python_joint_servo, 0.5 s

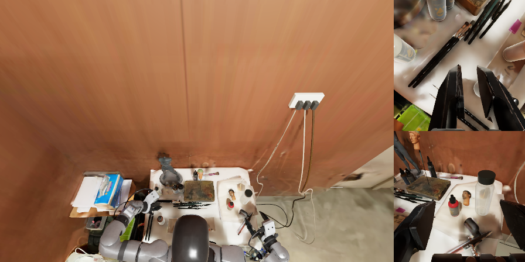R joints 15 -15 -70 -38 23 47 79, 171 -281 184, 90 37 -25, 37 -93 -6, 80. L joints -70 102 -88 -10 -71 17 -37, 248 204 89, 29 -57 -77, -77 -62 17, 18. Camera -54 -10 1087, 65 1 -76, 1 -100 0
right.servo_j([0.255, -0.258, -1.219, -0.665, 0.394, 0.815, 1.386])
right.gripper.move(0.080)
left.servo_j([-1.225, 1.778, -1.529, -0.180, -1.238, 0.288, -0.649])
left.gripper.move(0.018)

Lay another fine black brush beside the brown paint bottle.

left.servo_j([-1.263, 1.634, -1.511, -0.129, -1.128, 0.309, -0.720])
